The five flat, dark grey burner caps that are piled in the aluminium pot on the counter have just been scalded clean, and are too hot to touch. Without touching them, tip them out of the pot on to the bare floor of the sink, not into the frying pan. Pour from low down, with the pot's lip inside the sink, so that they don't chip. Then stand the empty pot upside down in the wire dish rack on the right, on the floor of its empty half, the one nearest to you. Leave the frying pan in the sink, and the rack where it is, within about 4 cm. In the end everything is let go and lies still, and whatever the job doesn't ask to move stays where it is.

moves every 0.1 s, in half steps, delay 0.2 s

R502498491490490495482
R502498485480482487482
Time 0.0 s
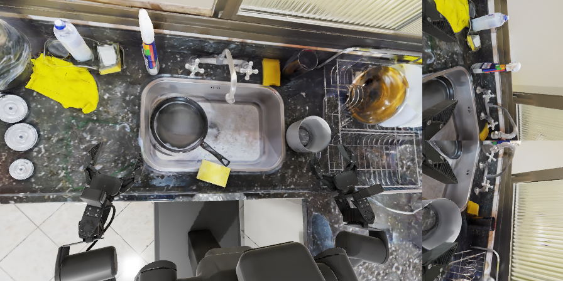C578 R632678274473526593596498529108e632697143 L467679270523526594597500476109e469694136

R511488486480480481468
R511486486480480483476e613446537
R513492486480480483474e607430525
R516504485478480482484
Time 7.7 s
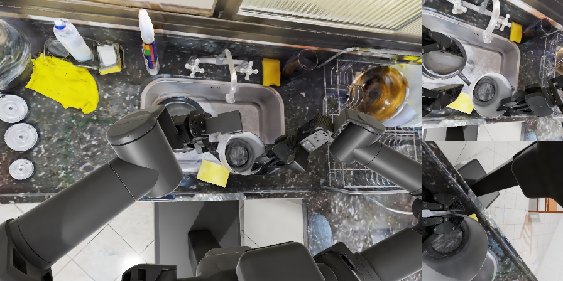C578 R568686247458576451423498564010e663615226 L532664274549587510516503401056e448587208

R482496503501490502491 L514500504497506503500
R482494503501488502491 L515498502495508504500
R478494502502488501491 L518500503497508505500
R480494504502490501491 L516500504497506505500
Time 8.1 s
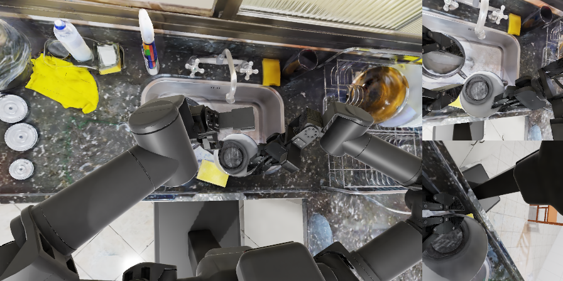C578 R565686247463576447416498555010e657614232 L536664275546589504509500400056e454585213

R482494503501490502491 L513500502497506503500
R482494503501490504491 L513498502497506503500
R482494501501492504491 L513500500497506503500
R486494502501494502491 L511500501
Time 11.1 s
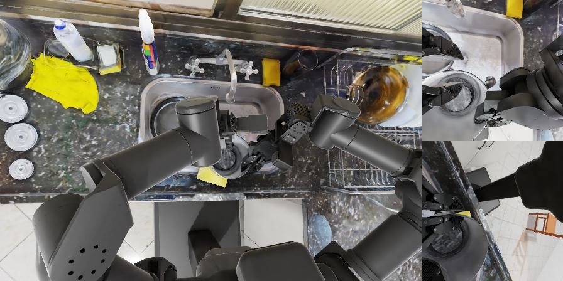C578 R560685247469576443411497545010e650615237 L550686275542591498502497400038e466590228

L501506498500500500479
L499502498500500500481
L500502500500500500489
L498502501501500502492
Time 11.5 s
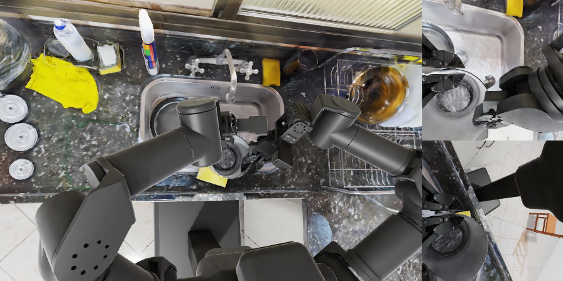C578 R560685247469577444411497545010e650615237 L551687274543590498502497400011e466591229

L498502501501500502492
L498502501500500500492
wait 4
R500498500500500500536
R500498500500500500536
R507504502501500498529 L502498499500500500494
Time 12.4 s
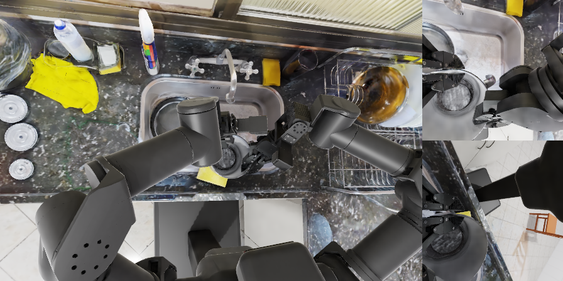C578 R560685247468576443411497545013e650615237 L551687274542591498502497400009e466591229

R508510500501500498512 L504494501500500500494
R506508500 L504494501500500500494
R504504501 L502494501
R502502501
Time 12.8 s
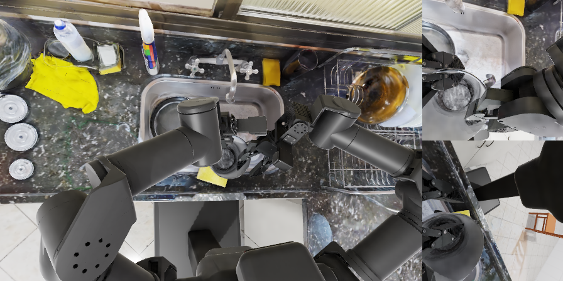C578 R560685247468576444411496545044e650614237 L550688274542591498502496400008e467591229

hold
R507488510
R513474521
R514456533
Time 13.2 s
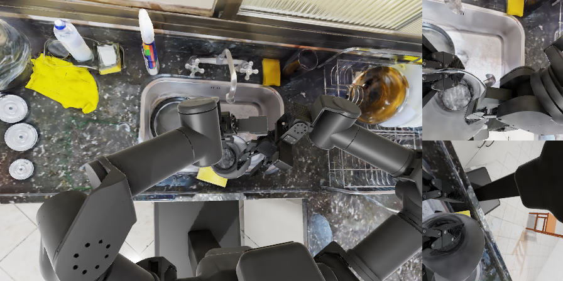C578 R560685247469576444411497545045e650614237 L551687274542591498502497400008e467591229

R515448537
R526444538499510504500 L507494502503504489494
R533444534497520509500 L515488502504508480494
R537448533495524510500 L516488497503506476494
